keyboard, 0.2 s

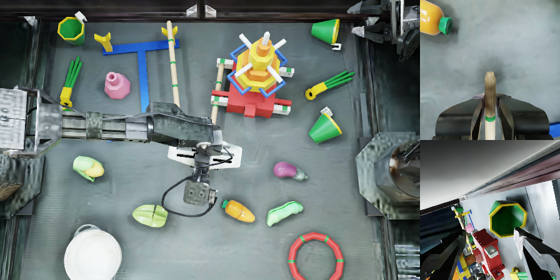R 358 829 526, -88 45 13, 40 87 -30, 58. L -3 870 178, 1 100 -6, -99 2 14, 9. Camera 908, 0 97 26, 100 0 0

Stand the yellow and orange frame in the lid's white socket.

R> x1 L> x9
